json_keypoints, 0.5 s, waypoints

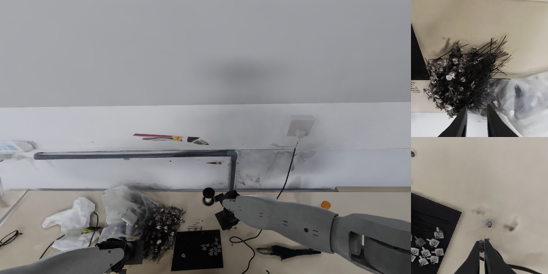R 571 -24 61, 10 4 -99, 45 -89 1, 5. L 424 319 152, 35 3 -94, -6 100 1, 20. Base. Camera 157 61 926, 75 1 -66, 1 -100 -1
{"right": {"points": [559.1, -28.4, 180.7, 565.6, -12.7, 61.2, 576.8, -34.9, 61.5]}, "left": {"points": [381.9, 314.6, 264.3, 423.0, 338.4, 152.4, 425.4, 298.8, 151.9]}, "base": [0.0, 0.0, 0.000]}

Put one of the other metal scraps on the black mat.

{"right": {"points": [479.3, 75.9, 180.5, 486.2, 90.1, 61.0, 495.7, 70.6, 61.2]}, "left": {"points": [382.1, 314.9, 264.4, 423.0, 338.5, 152.3, 425.4, 298.8, 151.9]}}
